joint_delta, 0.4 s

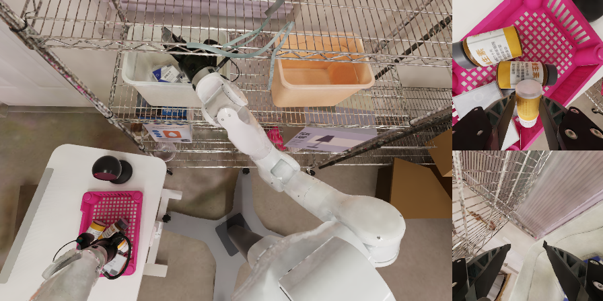R joints -45 -92 69 -92 62 11 -49, 675 -56 426, 100 3 -1, 1 -62 -79, 66. L joints 128 48 -65 -108 -148 14 -6, 308 423 51, 17 -7 -98, 25 -96 11, 36. Camera 225 91 876, 21 -22 -95, -52 -85 8

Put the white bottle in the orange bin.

R494485474460496534443501 L453519526480498512491464
